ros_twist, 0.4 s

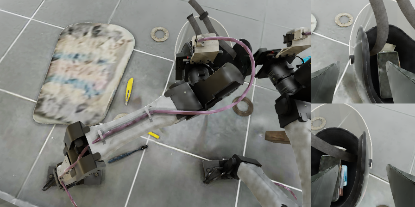R 371 -353 261, 96 11 -27, 11 -99 -2, 77. L 358 -139 258, 96 -3 -27, -1 -100 10, 74. Camera 66 3 728, 30 -3 -95, -3 -100 2

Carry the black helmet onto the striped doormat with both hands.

right_twist: {linear: {x: -0.001, y: 0.000, z: 0.001}, angular: {x: 0.00, y: 0.00, z: 0.00}}
right_gripper: {position: 0.076}
left_twist: {linear: {x: 0.000, y: 0.000, z: 0.000}, angular: {x: 0.00, y: 0.00, z: 0.00}}
left_gripper: {position: 0.074}
